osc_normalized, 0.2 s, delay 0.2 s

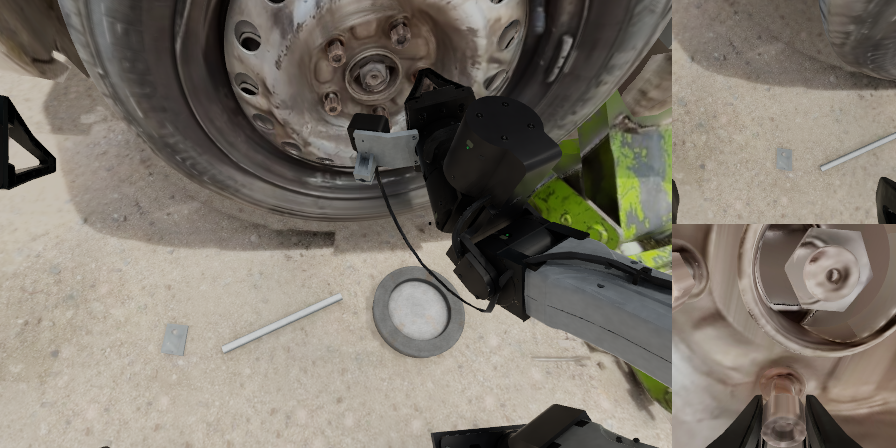R 407 -141 419, 100 -1 -2, 2 29 96, 21. L 275 289 455, 48 -2 -88, -2 -100 1, 98. Camera 55 7 699, 50 -7 -86, -8 -100 4

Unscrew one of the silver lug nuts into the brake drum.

[-0.026, -0.004, 0.000, 0.007, 0.006, 0.008, 1.00, 0.000, 0.000, 0.000, 0.000, 0.000, 0.000, -1.00]
